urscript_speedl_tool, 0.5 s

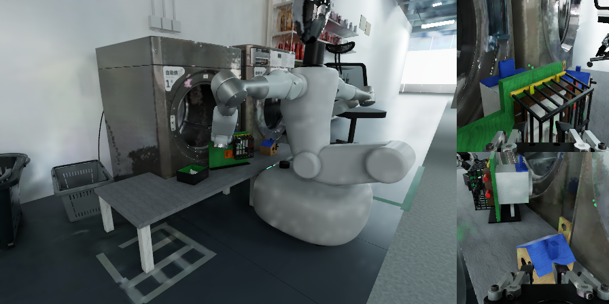R 414 375 1700, -84 48 -25, -30 -3 95, 29. L 56 358 1371, 30 35 89, 95 -1 -32, 40. Camera 758, 0 29 96, 100 -1 0

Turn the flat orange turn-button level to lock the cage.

speedl(in_tool([0.020, 0.047, 0.052, 0.44, -0.44, -0.34]), a=5) # right
rq_move(180) # right
speedl(in_tool([-0.020, -0.002, -0.073, 0.15, 0.08, -0.02]), a=5) # left
rq_move(197) # left
